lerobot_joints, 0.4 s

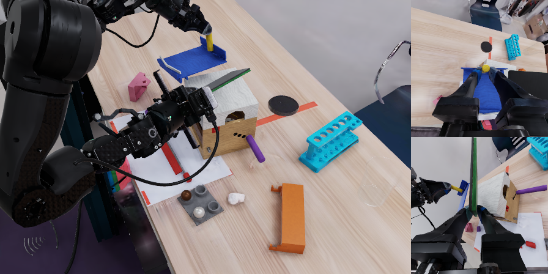R joints -29 22 -15 113 56 7 -10, 247 -45 204, 80 55 -25, 21 -64 -74, 7. L joints -8 -12 14 120 -13 29 74, 338 108 245, 73 -12 -67, 6 -97 24, 14. Camera -18 -644 771, 29 62 -73, 91 -43 0
{"right_j1.pos": -29.3, "right_j2.pos": 21.9, "right_j3.pos": -15.4, "right_j4.pos": 112.8, "right_j5.pos": 56.2, "right_j6.pos": 6.6, "right_j7.pos": -9.8, "right_grip.pos": 7, "left_j1.pos": -8.1, "left_j2.pos": -11.9, "left_j3.pos": 14.1, "left_j4.pos": 119.7, "left_j5.pos": -13.1, "left_j6.pos": 28.6, "left_j7.pos": 74.4, "left_grip.pos": 15}

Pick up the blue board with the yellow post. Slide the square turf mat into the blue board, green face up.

{"right_j1.pos": -30.6, "right_j2.pos": 27.6, "right_j3.pos": -12.9, "right_j4.pos": 119.7, "right_j5.pos": 49.1, "right_j6.pos": 1.6, "right_j7.pos": -12.8, "right_grip.pos": 0, "left_j1.pos": -9.2, "left_j2.pos": -7.1, "left_j3.pos": 21.5, "left_j4.pos": 121.1, "left_j5.pos": -6.5, "left_j6.pos": 32.6, "left_j7.pos": 76.4, "left_grip.pos": 0}
